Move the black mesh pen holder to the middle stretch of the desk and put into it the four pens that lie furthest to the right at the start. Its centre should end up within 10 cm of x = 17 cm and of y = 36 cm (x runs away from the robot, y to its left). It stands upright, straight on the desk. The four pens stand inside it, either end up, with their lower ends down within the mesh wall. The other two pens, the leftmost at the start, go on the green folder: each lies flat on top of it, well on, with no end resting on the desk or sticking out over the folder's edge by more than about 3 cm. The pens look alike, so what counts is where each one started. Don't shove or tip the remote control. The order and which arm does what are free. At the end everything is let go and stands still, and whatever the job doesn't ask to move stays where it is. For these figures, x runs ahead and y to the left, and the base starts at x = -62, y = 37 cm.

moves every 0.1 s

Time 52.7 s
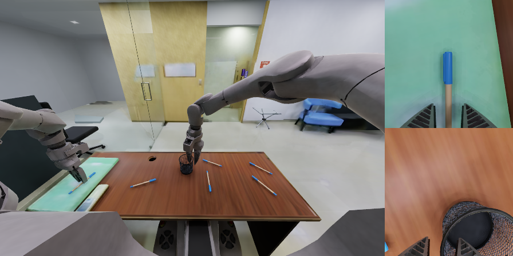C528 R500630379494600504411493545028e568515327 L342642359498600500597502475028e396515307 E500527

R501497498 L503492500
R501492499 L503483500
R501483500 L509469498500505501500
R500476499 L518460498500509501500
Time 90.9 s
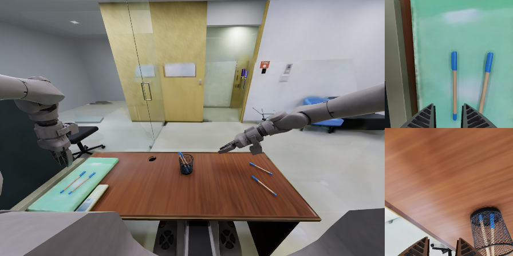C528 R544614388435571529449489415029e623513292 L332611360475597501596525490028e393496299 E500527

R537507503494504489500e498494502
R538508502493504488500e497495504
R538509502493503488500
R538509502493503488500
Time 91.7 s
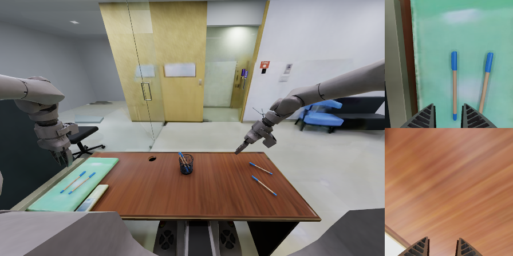C528 R573620390463591520438491422029e617506299 L332611360475597501596525490028e393496299 E500527

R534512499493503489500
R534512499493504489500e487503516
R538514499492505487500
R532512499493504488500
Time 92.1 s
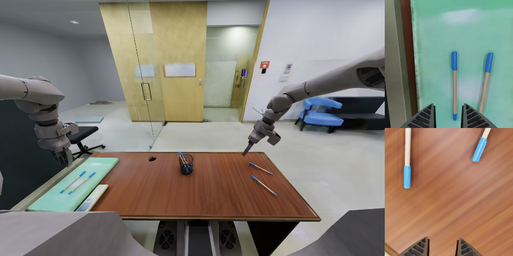C528 R586624391478597512432494427029e611507306 L332611360475597501596525490028e393496299 E500527

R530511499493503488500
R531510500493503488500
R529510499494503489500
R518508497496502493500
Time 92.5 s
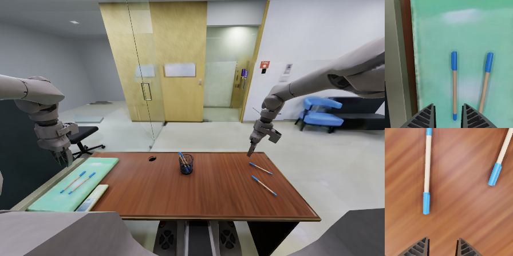C528 R594627392491599505429497430029e604509313 L332611360475597501596525490028e393496299 E500527

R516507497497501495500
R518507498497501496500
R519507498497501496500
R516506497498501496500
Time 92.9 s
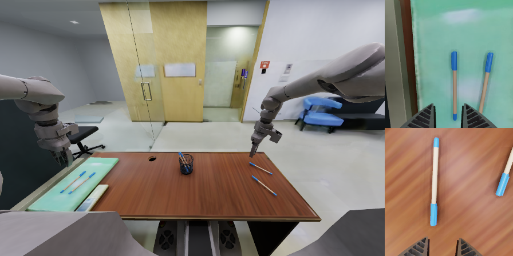C528 R599628392495600502428498431029e601511315 L332611360475597501596525490028e393496299 E500527

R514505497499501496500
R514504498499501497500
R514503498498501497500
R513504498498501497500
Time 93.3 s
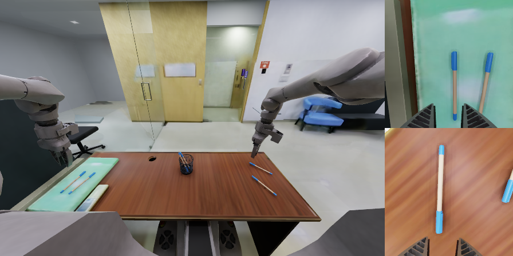C528 R602629392497600501427499432029e601513316 L332611360475597501596525490028e393496299 E500527

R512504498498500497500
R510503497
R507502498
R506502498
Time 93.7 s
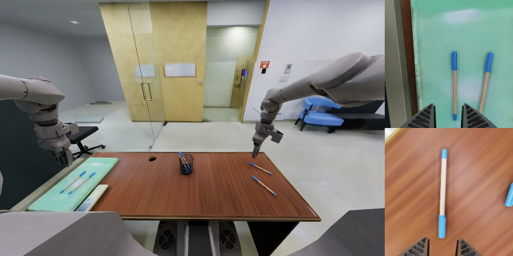C528 R603630392498600500427499432029e600514317 L332611360475597501596525490028e393496299 E500527

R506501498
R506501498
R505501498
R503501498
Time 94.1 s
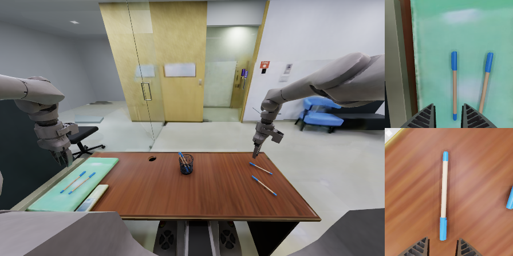C528 R604630391499600500427499432029e600514317 L332611360475597501596525490028e393496299 E500527

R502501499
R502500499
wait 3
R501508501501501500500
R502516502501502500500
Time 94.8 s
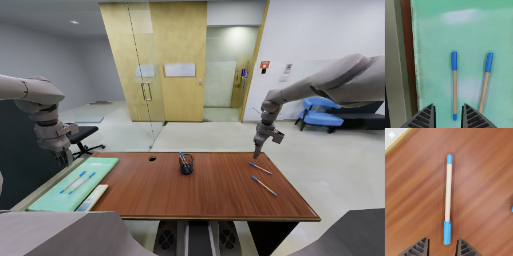C528 R606632391501600500427501432029e600515317 L332611360475597501596525490028e393496299 E500527

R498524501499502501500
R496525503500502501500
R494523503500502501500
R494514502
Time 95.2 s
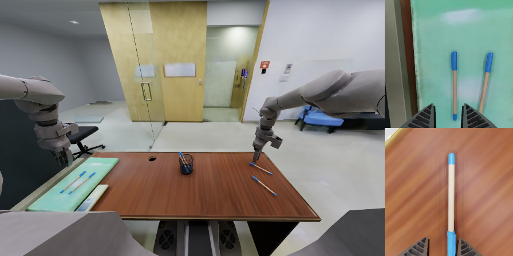C528 R608640392502600500425501434029e598522318 L332611360475597501596525490028e393496299 E500527

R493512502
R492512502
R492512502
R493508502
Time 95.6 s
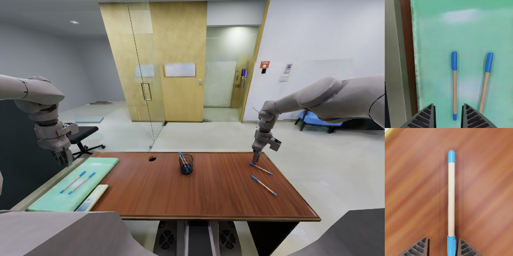C528 R608645392502600499424501435029e597526319 L332611360475597501596525490028e393496299 E500527

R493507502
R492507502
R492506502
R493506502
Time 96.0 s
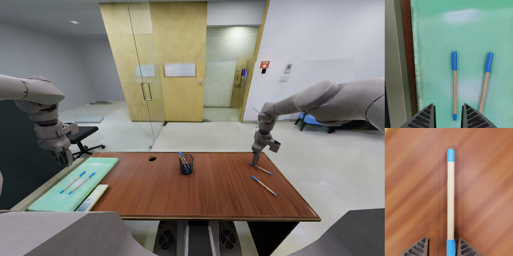C528 R608647392502600499424501435029e597528319 L332611360475597501596525490028e393496299 E500527

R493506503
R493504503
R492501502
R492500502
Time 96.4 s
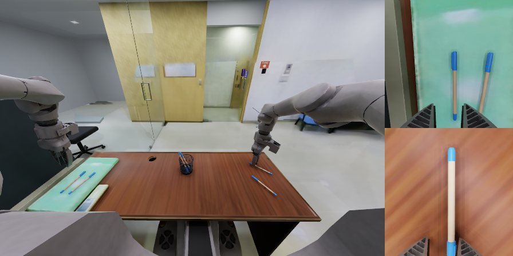C528 R608648392502600499424501435029e596529319 L332611360475597501596525490028e393496299 E500527

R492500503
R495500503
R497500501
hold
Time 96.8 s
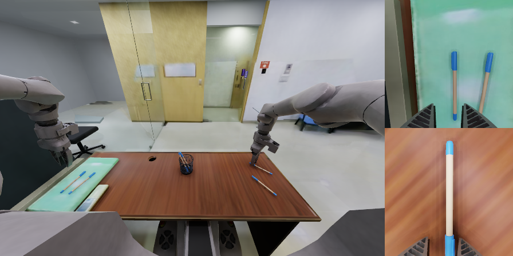C528 R606648392501600500424500435029e596529319 L332611360475597501596525490028e393496299 E500527

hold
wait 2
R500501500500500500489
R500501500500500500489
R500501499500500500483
